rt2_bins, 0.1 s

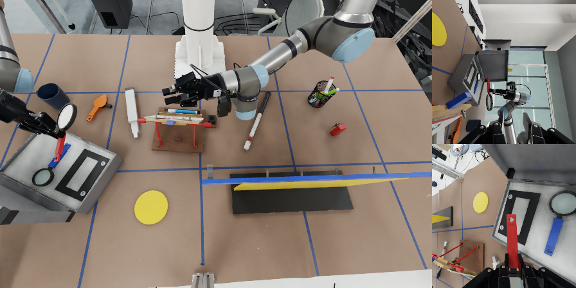R 520 -472 189, 17 48 -86, -8 -87 -49, 20. L 460 -100 301, 26 -97 2, -1 2 100, 40. Camera 849 3 804, -41 7 -91, 6 100 5

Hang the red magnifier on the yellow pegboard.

0 124 146 136 145 129 135 255 128 128 128 128 128 128 140
